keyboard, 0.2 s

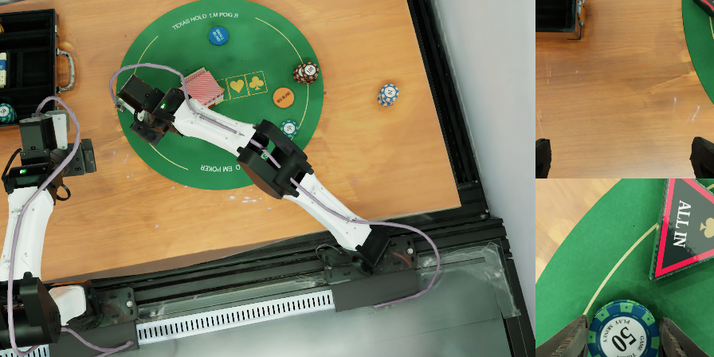R -267 1397 493, -34 92 21, 53 0 85, 39. L -415 1289 389, -6 88 47, 99 0 12, 81. Camera 1417, 0 97 25, 100 0 0

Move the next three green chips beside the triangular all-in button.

R> d1 r1 x10
